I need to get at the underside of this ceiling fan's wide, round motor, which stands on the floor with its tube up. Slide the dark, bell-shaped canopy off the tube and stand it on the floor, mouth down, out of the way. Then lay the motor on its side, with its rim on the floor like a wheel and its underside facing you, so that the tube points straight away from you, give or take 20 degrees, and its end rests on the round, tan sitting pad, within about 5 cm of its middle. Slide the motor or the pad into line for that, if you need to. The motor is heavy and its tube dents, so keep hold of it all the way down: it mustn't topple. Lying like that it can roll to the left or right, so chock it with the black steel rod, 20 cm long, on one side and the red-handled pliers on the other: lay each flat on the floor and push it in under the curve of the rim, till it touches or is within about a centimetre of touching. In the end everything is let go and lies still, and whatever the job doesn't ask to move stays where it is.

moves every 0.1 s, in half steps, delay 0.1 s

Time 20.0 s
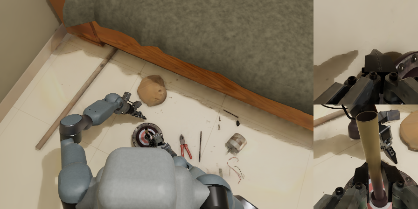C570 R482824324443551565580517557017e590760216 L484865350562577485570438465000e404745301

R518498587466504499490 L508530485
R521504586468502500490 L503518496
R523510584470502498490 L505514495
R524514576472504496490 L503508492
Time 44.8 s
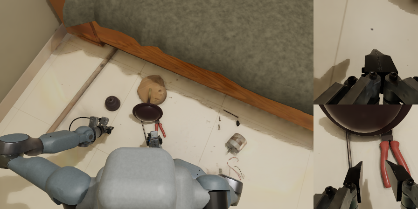C570 R492845325487577563599504516031e581769239 L430854334535588533593472475000e359716274

done
